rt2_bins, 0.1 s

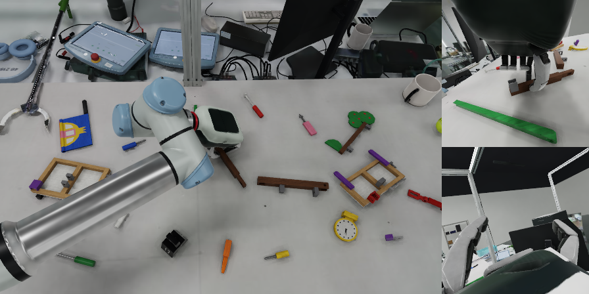R 778 -808 400, 60 69 40, 80 -53 -28, 94, tips 37 78 213, 34 189 206, 11 102 144, -14 105 142, -31 108 141. L 649 -76 11, 1 -1 -100, 44 -90 2, 15, tips -28 103 208, -30 133 209, -15 98 148, 10 103 143, 26 109 140. Camera 189 -13 804, 52 -6 -85, -5 -100 4

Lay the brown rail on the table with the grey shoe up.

0 128 128 128 128 128 128 0 128 128 128 128 128 128 128 128 128 128 128 128 128 128 128 128 128 133 128 128 128 255 128 128 128 128 128 128 128 128 128 128 128 128 128 128 128
